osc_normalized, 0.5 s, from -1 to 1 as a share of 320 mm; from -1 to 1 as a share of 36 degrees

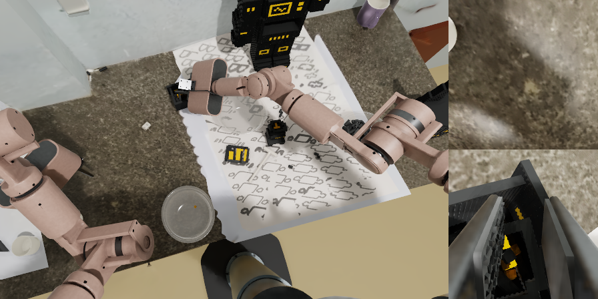R 673 86 65, 51 54 -67, 86 -38 36, 18. L 424 407 122, 0 -2 -100, 66 -75 1, 82. Camera 214 64 833, 29 -7 -96, -25 -97 0

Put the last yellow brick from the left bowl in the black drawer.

[-0.001, 0.001, 0.024, -0.002, -0.003, 0.003, 0.54, 0.000, 0.000, 0.000, 0.000, 0.000, 0.000, -0.99]
